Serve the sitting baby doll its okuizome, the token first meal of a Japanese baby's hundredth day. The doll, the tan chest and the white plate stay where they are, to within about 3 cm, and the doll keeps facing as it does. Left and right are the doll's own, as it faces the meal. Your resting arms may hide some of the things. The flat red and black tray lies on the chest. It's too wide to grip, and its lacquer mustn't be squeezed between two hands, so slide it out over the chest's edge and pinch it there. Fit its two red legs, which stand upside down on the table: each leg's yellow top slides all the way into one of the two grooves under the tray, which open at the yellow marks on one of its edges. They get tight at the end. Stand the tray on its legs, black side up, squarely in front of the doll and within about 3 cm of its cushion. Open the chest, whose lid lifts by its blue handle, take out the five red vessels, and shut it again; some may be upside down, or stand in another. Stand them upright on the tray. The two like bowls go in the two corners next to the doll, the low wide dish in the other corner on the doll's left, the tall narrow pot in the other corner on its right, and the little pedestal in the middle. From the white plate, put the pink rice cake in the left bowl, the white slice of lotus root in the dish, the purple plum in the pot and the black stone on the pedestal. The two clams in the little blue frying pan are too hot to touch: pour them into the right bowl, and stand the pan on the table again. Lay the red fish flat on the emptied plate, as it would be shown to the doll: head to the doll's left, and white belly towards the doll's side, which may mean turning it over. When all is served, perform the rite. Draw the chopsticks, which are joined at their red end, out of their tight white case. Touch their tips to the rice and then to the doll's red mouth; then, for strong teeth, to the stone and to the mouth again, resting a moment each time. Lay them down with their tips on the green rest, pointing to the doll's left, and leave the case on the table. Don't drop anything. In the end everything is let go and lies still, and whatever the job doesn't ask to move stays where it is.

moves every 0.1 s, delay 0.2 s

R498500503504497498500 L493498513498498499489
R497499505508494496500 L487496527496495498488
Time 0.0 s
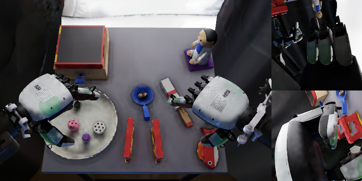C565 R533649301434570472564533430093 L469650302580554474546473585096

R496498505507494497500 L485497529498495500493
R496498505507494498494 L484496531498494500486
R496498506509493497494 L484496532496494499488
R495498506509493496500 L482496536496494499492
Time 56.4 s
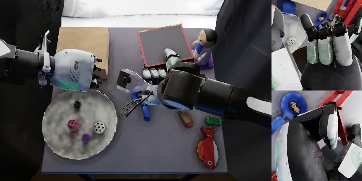C565 R522650344560526576528405511016 L464659333499598483600501499037

R497497503
R496498503
R496498503
R496497502
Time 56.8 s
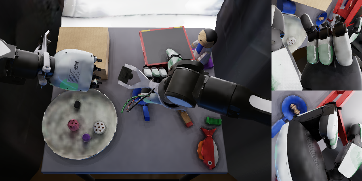C565 R522650344561530573532406512016 L464659333499598483600501499038

R496498501
R497499501
R498500501
hold
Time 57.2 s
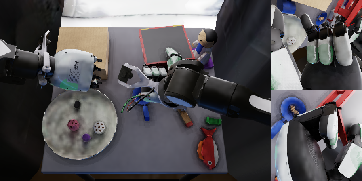C565 R522650345560529574532406511016 L464659333499598483600501499038

hold
hold
R500505501501499500490
R499510502
R500510501501499499490
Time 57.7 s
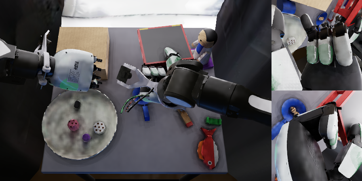C565 R521650345560529575533406510016 L464659333499598483600501499038

R500510500
R500509500
R500509499
R501506496499500500540
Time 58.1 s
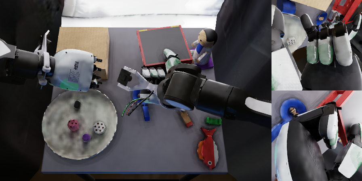C565 R521653345559527576532406509015 L464659333499598483600501499038

R502503494499500500540
R503501493500500500534
R504502492499501500522
R503502495499500499514
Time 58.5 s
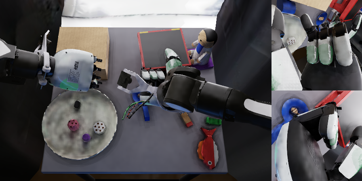C565 R521654345559527576532406509035 L464659333499598483600501499038

R502503497499500499509
R502503497499501500507
R502504497499501500506
R502504497498500499505
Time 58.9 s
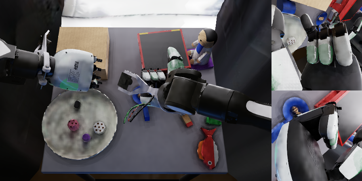C565 R521653344559526576532406508047 L464659333499598483600501499038

R502504497498500499505
R502503498499501500505
R501502499500501500505
R501502499500500500505
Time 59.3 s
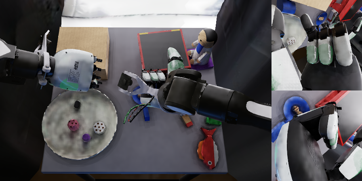C565 R521654344559527576532406509048 L464659333499598483600501499038

R500501499500499500505
hold
hold
hold
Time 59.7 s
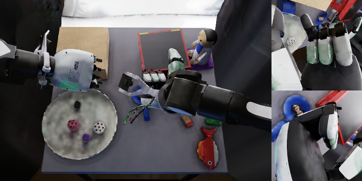C565 R522654343559527576532406509049 L464659333499598483600501499038

hold
L500505502
L499509503
L499511503
L499507502
L500506502
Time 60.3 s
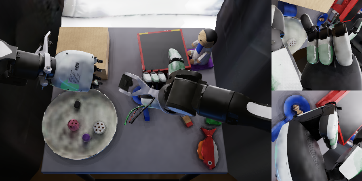C565 R522654343559527576532406509049 L464661333499599483600501499038

L500506502
L500508501
L500508501
L500506501
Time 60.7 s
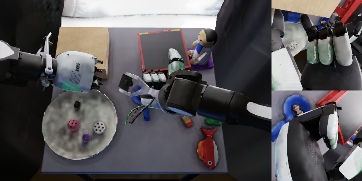C565 R522654343559527576532406509049 L464663334499599483600501499038

L500504501499500500472
L500502501499500500472
L500501501500500500482
L500500500500500500495
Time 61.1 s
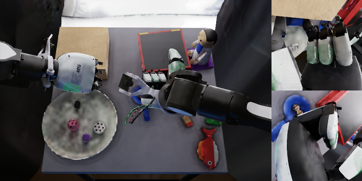C565 R522654343559527576532406509049 L463665334499598482600501499028

L500500500500500500495
L500500500500500500495
R505499490 L500486504504500500505
R510498480 L501471508509500500500
R509498483 L502473507508500499500
R507494485 L501472511509500499500
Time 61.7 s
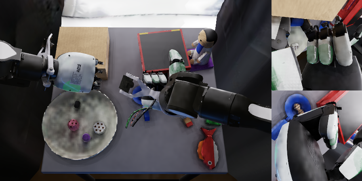C565 R523654341559527576532406508049 L463663335498599484600502499022

R505489485 L499469515510499500500
R504488484 L500467517511499499500
R502490490502496496500 L499468522512499499500
R501493495504493493500 L499470526512499500500
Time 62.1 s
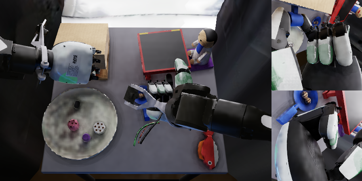C565 R525652334559527576532406509049 L463653339499600496600501499022

R502496497504494493500 L499472527511499500500
R502497497505493492500 L500474530511500500500
R502497496505491490500 L500477533512500500500
R502497496505492490500 L501480531511499500500
